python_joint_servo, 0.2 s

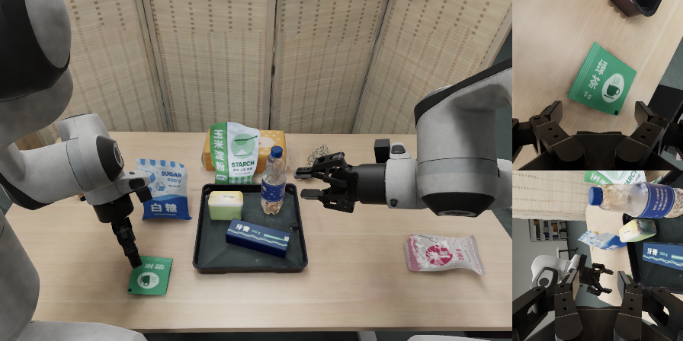R joints -10 -21 10 -164 92 115 -94, 382 -67 256, 29 88 -38, -12 -36 -93, 46. L joints 2 8 13 -150 -14 132 38, 316 310 57, -36 -24 -90, -75 -50 43, 85. Camera -73 26 722, 72 1 -69, 5 -100 3
right.servo_j([-0.176, -0.371, 0.182, -2.861, 1.612, 2.009, -1.647])
right.gripper.move(0.046)
left.servo_j([0.032, 0.139, 0.223, -2.616, -0.237, 2.308, 0.656])
left.gripper.move(0.085)

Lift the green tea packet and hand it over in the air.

left.servo_j([0.025, 0.188, 0.212, -2.582, -0.242, 2.332, 0.653])
